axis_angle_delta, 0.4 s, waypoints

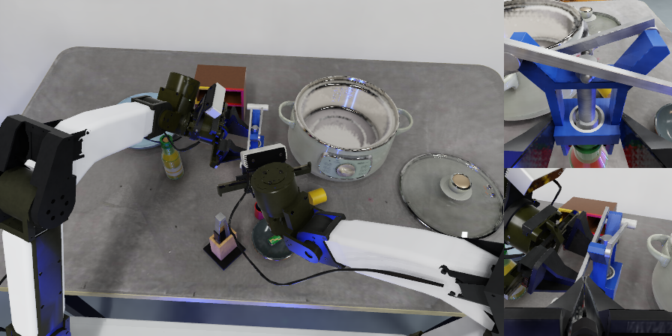R 339 -19 186, 89 32 -31, 33 -94 -3, 0. L 404 -17 138, -2 -92 -40, -100 3 -2, 46. Camera -78 -30 726, 58 2 -81, 5 -100 1

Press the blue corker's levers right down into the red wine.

right position: 0.2 -0.3 -2.1; rotation: -0.89 0.45 0.01 2.3; gripper: 0.0
left position: 0.0 0.1 0.0; rotation: -0.16 0.99 0.04 0.6; gripper: 0.0
